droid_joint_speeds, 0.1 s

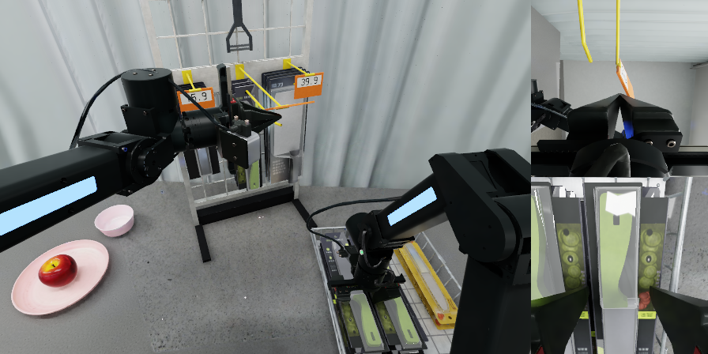R joints 5 110 48 -28 0 4, 271 -232 76, -1 0 -100, -1 100 0, 67. L joints -22 87 72 12 50 91, 358 -32 517, 31 -95 -2, 2 -1 100, 0. Camera -57 3 709, 80 -4 -60, -6 -100 -1

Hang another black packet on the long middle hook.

[0.00, 0.00, 0.00, 0.00, 0.00, 0.00, 0.27, 0.00, 0.00, 0.00, 0.00, 0.00, 0.00, 1.00]
